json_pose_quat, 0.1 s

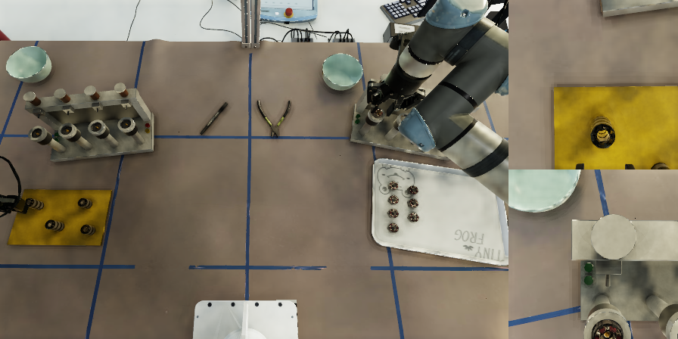R 602 -367 158, 0 -1 -100, -22 -98 1, 39. L 350 604 84, 0 0 -100, -2 -100 0, 39. Camera 186 -21 802, 35 0 -93, 0 -100 0
{"right": {"position": [0.602, -0.367, 0.158], "rotation": [0.003, 0.994, -0.110, -0.001], "gripper": 0.039}, "left": {"position": [0.350, 0.604, 0.084], "rotation": [0.002, -1.000, 0.008, -0.001], "gripper": 0.039}}

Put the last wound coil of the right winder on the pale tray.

{"right": {"position": [0.608, -0.368, 0.145], "rotation": [0.002, 0.994, -0.110, 0.000], "gripper": 0.035}}
